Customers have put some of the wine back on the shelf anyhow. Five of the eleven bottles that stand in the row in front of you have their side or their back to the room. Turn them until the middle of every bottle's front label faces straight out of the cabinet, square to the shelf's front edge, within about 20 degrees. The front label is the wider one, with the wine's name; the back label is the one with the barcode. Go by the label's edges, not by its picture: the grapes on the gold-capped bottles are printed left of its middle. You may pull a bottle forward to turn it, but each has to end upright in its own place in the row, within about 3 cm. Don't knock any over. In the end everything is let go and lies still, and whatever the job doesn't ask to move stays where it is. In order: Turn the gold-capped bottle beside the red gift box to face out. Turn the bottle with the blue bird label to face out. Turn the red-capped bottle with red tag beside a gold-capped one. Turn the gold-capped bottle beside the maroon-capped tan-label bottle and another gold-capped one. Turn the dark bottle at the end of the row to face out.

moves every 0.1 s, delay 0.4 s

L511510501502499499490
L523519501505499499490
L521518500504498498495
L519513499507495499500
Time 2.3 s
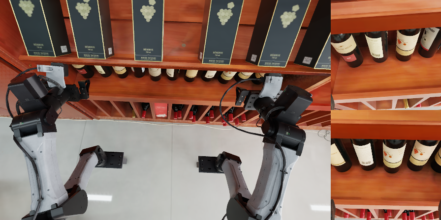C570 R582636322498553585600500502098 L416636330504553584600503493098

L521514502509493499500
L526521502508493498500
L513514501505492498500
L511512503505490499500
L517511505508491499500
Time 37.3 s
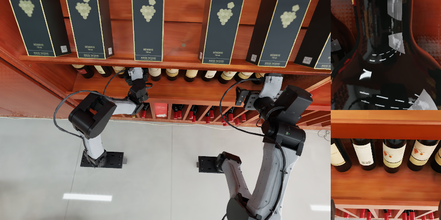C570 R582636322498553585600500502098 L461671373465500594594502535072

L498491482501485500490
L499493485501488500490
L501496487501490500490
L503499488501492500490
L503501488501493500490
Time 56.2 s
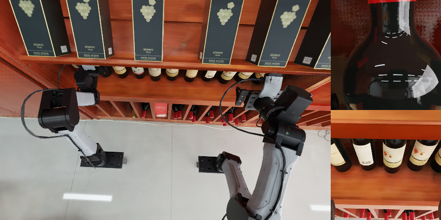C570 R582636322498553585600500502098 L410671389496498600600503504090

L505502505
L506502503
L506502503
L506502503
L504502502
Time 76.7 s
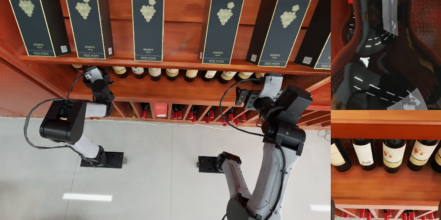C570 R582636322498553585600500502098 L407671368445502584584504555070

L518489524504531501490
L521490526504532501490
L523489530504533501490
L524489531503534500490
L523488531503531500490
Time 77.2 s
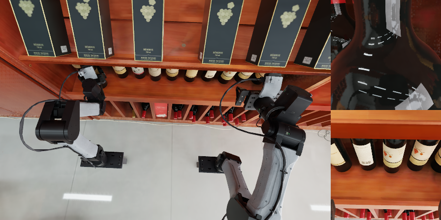C570 R582636322498553585600500502098 L405671374467502594594503533070

L522488528503528500490
L521488523503524500490
L519488518503519500490
L516490514503515500490
L514492511503511500490
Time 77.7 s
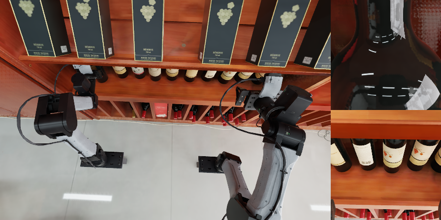C570 R582636322498553585600500502098 L407671385496502600600503504070

L512493510503509499490
L510495510503507499490
L508497510502506499490
L507498509502505499490
L507497506501504499490
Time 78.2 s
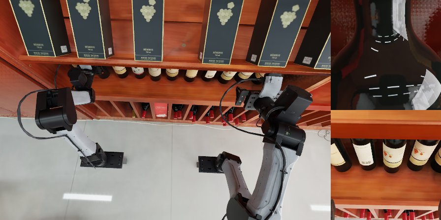C570 R582636322498553585600500502098 L410671389509501600600503491070

L506498504501504499490
L506497503501503499490
L506497502501503499490
L506498502501503499490
L506498502501503499490
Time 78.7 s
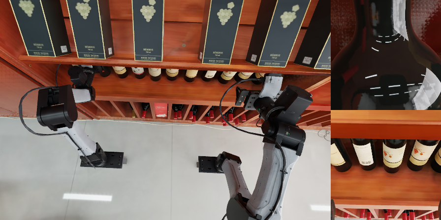C570 R582636322498553585600500502098 L411671392512500599599503488070

L506498502501503499490
L505498501
L504498501
L503498500
L503498500
L502498500
L502498500
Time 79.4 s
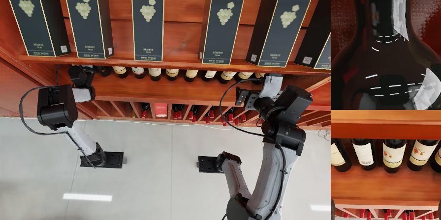C570 R582636322498553585600500502098 L411671392513499599599503487070

L501498500
L501498500
L501498500
L501498500
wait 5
R496514501503500499493 L500498500500500500522
R492527503507500499493 L500498500500500500522
R489542504508502500500 L500499499500499500515
R488543504509503501500 L497502498
R490540504507505502500 L497503498499497502500
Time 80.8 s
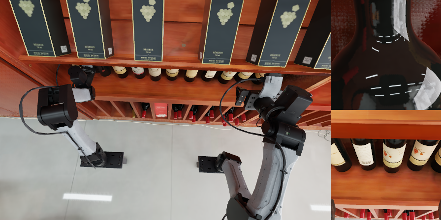C570 R582637323498552585600499502097 L411671392514499599599502486073

R491541508507506503500 L497503498499498502500
R491539512509507502500 L497503498
R493538512508508502500 L498502498
R493538515508509502500 L498503498
R493534521510509502500 L498502498
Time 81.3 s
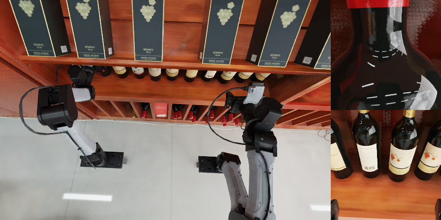C570 R576652327498537593600497504092 L412670393516498599599501484091

R493537520506509502500 L499502498
R494537523504509501500 L498503486
R493529527506509501500 L497502475
R493524527506509500500 L497500471
R493525527503508500500 L494495467
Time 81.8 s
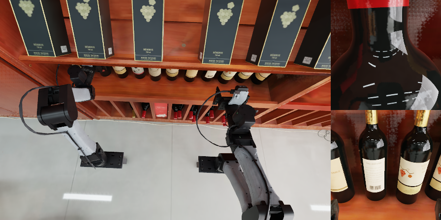C570 R570662337501516599600497499092 L412670393516498599599502484091

R493518528503508499500 L491496461
R492508533505507499500 L493497457
R495498525505506500500 L496497470
R496497521504505499500 L498496471501502500500
R496495518504504499500 L498496470
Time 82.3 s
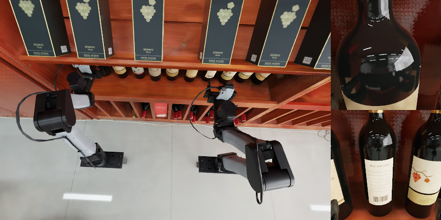C570 R565671348507506600600498493092 L411672382514500599599502486091

R495496519504503499500 L497495467
R496497515503503499500 L497493472502501500500
R497497511502503499500 L499496480
R498496507 L499497484
R498496504 L499497486
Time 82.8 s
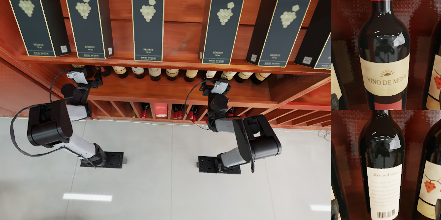C570 R562672359512500599599498488092 L408671367512500599599502488091

R499497503 L499496487
R498497503 L499498489500501500500
R499497503 L499500490
R499497503 L499501490
R499499502 L499501490
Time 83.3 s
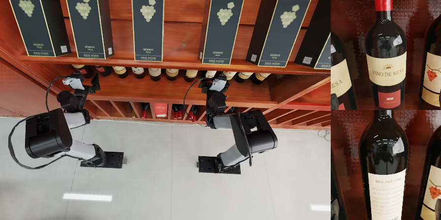C570 R562672361513499599599498487092 L407668360512498599599503488091

L499501491
L499502494
L500503496
L500504498
L500505498
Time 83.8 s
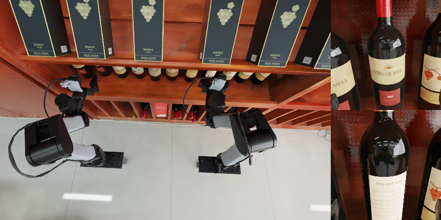C570 R562672362514499599599497486092 L407666356511497599599503489091

L499504498
L499504498
L500504499
L501503499
L501503500
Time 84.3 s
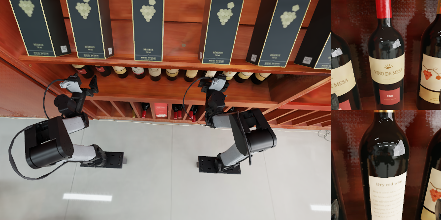C570 R562672362514498599599497485092 L407666356511497599599503489091

hold
hold
hold
hold
hold
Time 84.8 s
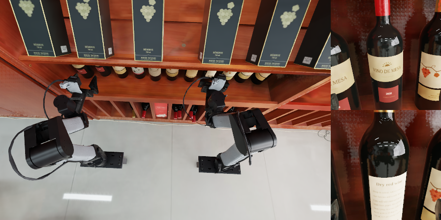C570 R562672362514498599599497485092 L407667355513498599599503487091

R502499514
R505499529
R507500538
R509503528
R507503524
R506503522
R506503522
R505504514
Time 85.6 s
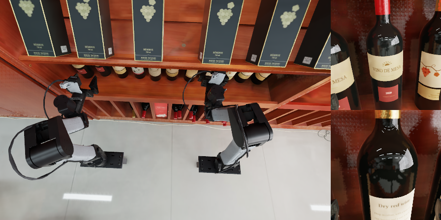C570 R563671372515497599599498485092 L407667355513499599599503487091

R505504512
R505505512
R506505512
R506505511
R506504510
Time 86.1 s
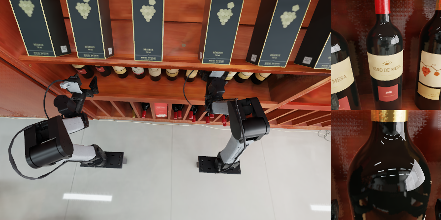C570 R563670379514496599599498485092 L407667355513499599599503487091

R506505510
R507505510
R506506507
R506505504
R505505502
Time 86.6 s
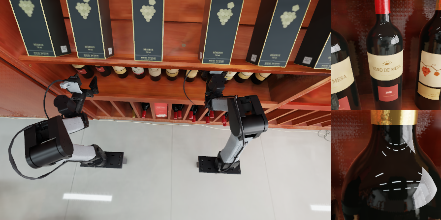C570 R564670384514496599599498486092 L407667355513499599599503487091

R505505502
R506505502
R505506502
R504504501
R502503501
hold
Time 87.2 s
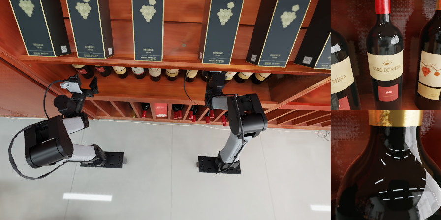C570 R564670385514497599599498486092 L407667355513499599599503487091

hold
hold
hold
R500500500500501500460
R500500500500501500460
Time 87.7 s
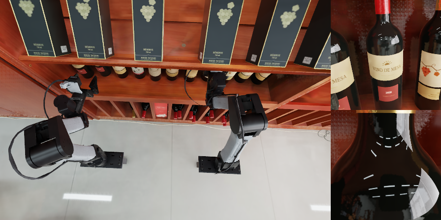C570 R565671385514498599599497486092 L407667355513499599599503487091

R501500499500501500479
R501500499500501500480
R501500499500501500480
hold
R501494499
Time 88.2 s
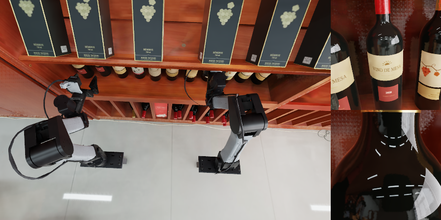C570 R565671386513498599599497487071 L407667355513499599599503487091

R501488499
R499488492500498500490
R497489483501495500490
R495490472502487500490
R493491464502481500490
R492491464502476500490
R490491467502474499490
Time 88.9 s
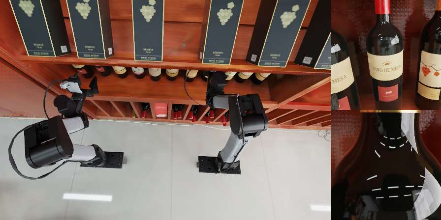C570 R565671385513500599599497487071 L407667355513499599599503487091

R488491469502473500490
R487492470503473500490
R486492470503472500490
R485492470502472500490
R485492469502471500490
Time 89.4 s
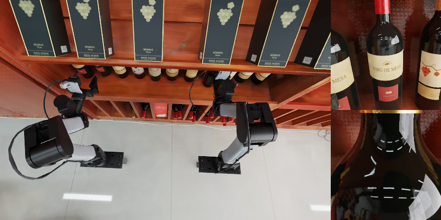C570 R565671374490501599599497510071 L407667355513499599599503487091

R484492470502472500490
R485492475502478501490
R485492475502479501490
R486492476501479501490
R487492476501480501490
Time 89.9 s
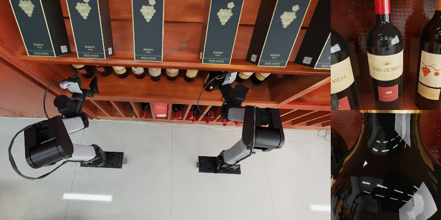C570 R565671366463500593593497537071 L407667355513499599599503487091

R488494480501483501490
R490497483501486501490
R491500485501488501490
R492501487501490501490
R493501489501492501490
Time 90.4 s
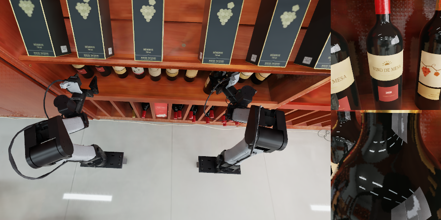C570 R564671361447500585585497553071 L407667355513499599599503487091

R494501491500493501490
R494501492499494501490
R494501492499495501490
R494501493499495501490
R495501493499496501490
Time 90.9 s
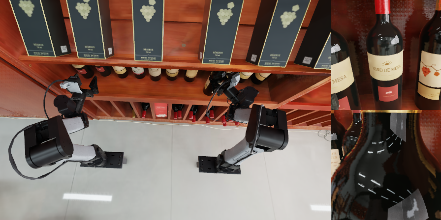C570 R564671359442498581581496558071 L407667355513499599599503487091

R495501494499497501490
R496501496
R497501497
R498501497
R499501498
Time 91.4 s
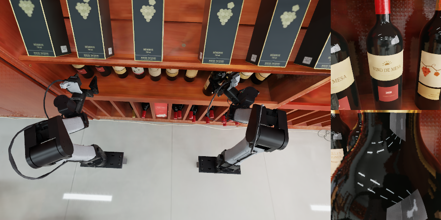C570 R563671358439498579579496561071 L407667355513499599599503487091

R499501498
hold
hold
R500501499499500501528
R500501500500500501528
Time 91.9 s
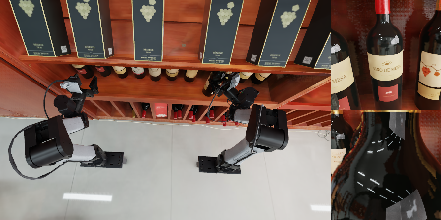C570 R563671358438498579579496561071 L407667355513499599599503487091

R501499501501501500520
R503497504503502498500
R504497505503502497500
R503497505503502497500
R509497499503507498500
